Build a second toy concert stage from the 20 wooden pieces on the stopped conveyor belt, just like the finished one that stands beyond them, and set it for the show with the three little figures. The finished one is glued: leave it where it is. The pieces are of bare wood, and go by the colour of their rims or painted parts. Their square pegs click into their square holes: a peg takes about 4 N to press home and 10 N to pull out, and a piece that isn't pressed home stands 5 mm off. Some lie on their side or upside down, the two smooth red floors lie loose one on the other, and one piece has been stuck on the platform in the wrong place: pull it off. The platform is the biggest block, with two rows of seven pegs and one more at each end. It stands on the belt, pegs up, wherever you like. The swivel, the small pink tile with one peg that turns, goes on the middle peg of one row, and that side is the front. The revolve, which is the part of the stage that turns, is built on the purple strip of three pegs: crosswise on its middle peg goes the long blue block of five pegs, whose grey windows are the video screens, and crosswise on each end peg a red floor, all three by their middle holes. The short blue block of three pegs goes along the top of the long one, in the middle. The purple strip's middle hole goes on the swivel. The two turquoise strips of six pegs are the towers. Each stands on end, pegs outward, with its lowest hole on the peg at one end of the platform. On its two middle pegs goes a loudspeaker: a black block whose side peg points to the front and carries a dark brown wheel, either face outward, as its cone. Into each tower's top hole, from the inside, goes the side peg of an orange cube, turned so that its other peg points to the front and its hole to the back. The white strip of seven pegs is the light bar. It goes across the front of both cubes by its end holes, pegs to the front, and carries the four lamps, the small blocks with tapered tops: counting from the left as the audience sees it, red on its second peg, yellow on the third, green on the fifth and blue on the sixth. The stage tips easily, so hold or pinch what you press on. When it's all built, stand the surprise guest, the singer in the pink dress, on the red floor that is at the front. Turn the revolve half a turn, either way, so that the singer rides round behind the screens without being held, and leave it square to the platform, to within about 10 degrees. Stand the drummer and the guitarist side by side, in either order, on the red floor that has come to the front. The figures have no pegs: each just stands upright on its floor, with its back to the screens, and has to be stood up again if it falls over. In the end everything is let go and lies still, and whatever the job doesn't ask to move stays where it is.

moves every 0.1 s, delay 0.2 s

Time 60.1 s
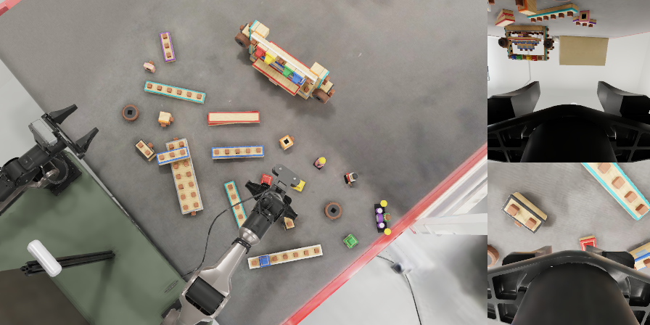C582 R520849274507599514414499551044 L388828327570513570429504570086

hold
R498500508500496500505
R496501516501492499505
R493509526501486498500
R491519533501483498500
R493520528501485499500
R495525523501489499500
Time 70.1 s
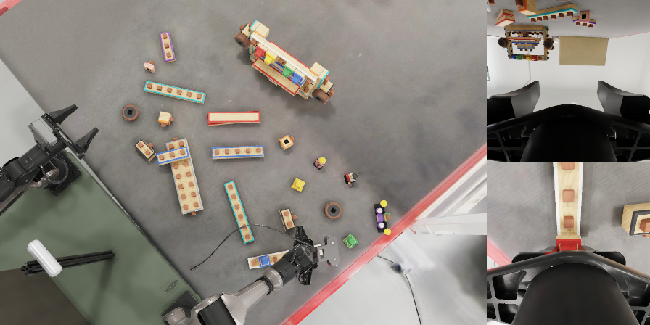C582 R546863233518598504481500598030 L388828327570513570429504570086

R501501504
R502501504
R503501504
R500501502
R496502501
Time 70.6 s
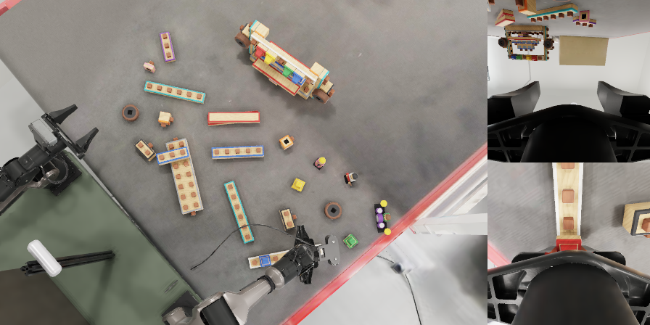C582 R547864233518598504481500598030 L388828327570513570429504570086

R496502500
R496502500
R496502501
R496502501
R496502500
R496502500
R496502501
R496502500
R497502499
R497501499
R497501499
R497501499
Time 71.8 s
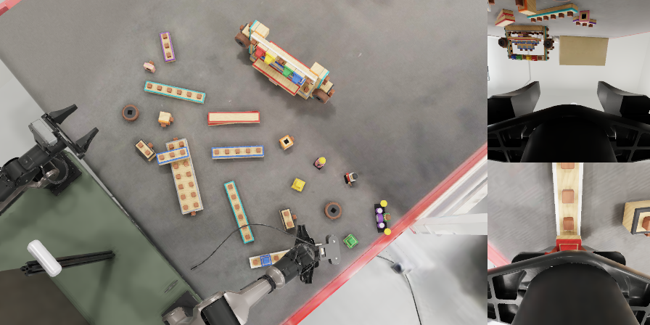C582 R547864233518598504481500598030 L388828327570513570429504570086

R498501499
R498501499
R498501499
R498501499
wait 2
R499504499
R499507498499500501490
R499507498
R498508498499500502490
R497509497499500503490
R495511496498500503490
R494513496498500504490
R494513497498501504490
R494514496498501504490
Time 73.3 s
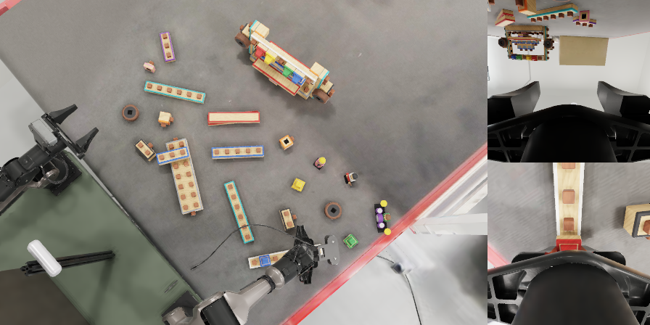C582 R546865233517598503481500598030 L388828327570513570429504570086

R493515496498501505490
R492516495497501505490
R491518495497501506490
R490520494497501507490
R488522493496501507490
R488522493496501507490
R486524492496501508490
R485527491496501509490
R500500500500500500490
hold
R498504499
R499504498
R501501499
R502499500500500499490
R502499501
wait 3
R502499500500500500515
R502499500501500499515
R503498501501500499510
